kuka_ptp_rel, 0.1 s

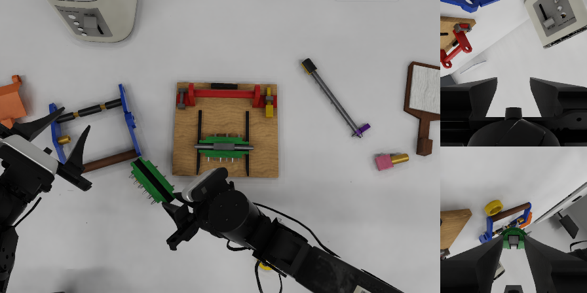R joints 58 90 49 9 -10 32, 214 91 99, 29 79 -53, -61 58 54, 27. L joints 7 55 32 5 31 37, 335 253 194, 87 -40 -28, 49 76 44, 45. Camera 160 5 759, 24 0 -97, 2 -100 0

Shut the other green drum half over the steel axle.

R: PTP_REL {A1 -2.15, A2 -0.84, A3 -1.16, A4 1.97, A5 -3.00, A6 2.89}
R: GRIP(0.3)
L: PTP_REL {A1 -0.06, A2 1.12, A3 -0.78, A4 3.45, A5 1.81, A6 2.15}
L: GRIP(45.8)
